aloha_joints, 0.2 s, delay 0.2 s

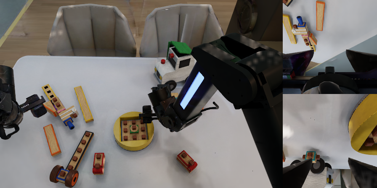R joints 25 138 61 25 21 22, 440 -100 61, 63 -6 -77, 8 100 -1, 69. L joints 5 99 46 -8 -12 -22, 365 335 197, 43 27 -86, -53 85 0, 79. Camera 5 27 702, 64 -7 -76, -11 -99 0
[0.082, 1.729, 0.810, -0.139, -0.217, -0.384, 0.94, 0.436, 2.403, 1.068, 0.438, 0.366, 0.385, 0.82]

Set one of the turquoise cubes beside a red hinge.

[0.082, 1.729, 0.810, -0.139, -0.217, -0.384, 0.95, 0.322, 2.551, 1.027, 0.880, 0.344, 0.227, 1.00]
